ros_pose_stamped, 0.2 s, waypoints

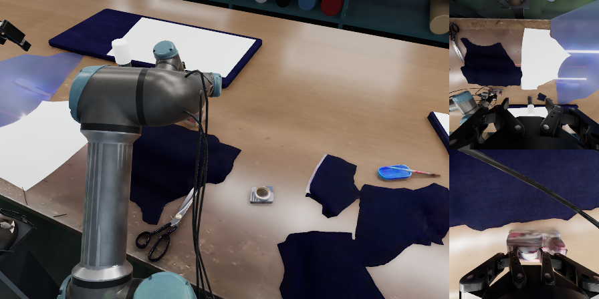R 728 51 56, 30 -5 -95, 17 98 0, 48. L 369 373 424, 48 0 -88, 0 100 0, 87. Camera -174 -508 862, 65 29 -70, 41 -91 0
right_pose: {position: {x: 0.7281, y: 0.0513, z: 0.0556}, orientation: {x: 0.087, y: 0.984, z: -0.014, w: 0.155}}
right_gripper: {position: 0.0479}
left_pose: {position: {x: 0.3692, y: 0.3732, z: 0.4239}, orientation: {x: -0.002, y: 0.968, z: -0.002, w: 0.249}}
left_gripper: {position: 0.0870}

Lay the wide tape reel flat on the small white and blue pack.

right_pose: {position: {x: 0.7259, y: 0.0517, z: 0.0736}, orientation: {x: 0.087, y: 0.984, z: -0.013, w: 0.156}}
right_gripper: {position: 0.0079}
left_gripper: {position: 0.0876}
